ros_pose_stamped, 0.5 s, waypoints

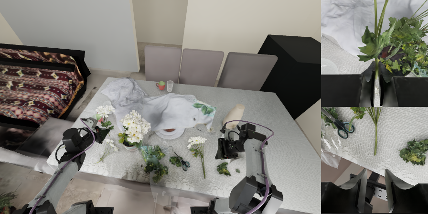R 244 -370 170, 28 35 -90, 10 -94 -33, 31. L 379 267 226, 86 -48 -19, -47 -88 9, 4. Camera -55 -34 893, 68 -1 -73, -1 -100 1
right_pose: {position: {x: 0.2442, y: -0.3695, z: 0.1697}, orientation: {x: -0.974, y: -0.026, z: -0.147, w: 0.173}}
right_gripper: {position: 0.0307}
left_pose: {position: {x: 0.3789, y: 0.2667, z: 0.2262}, orientation: {x: 0.753, y: -0.161, z: 0.609, w: 0.190}}
left_gripper: {position: 0.0042}

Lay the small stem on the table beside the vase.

right_pose: {position: {x: 0.2442, y: -0.3694, z: 0.1696}, orientation: {x: -0.974, y: -0.026, z: -0.147, w: 0.173}}
right_gripper: {position: 0.0308}
left_pose: {position: {x: 0.3042, y: 0.4108, z: 0.1947}, orientation: {x: 0.857, y: -0.332, z: 0.366, w: 0.147}}
left_gripper: {position: 0.0000}
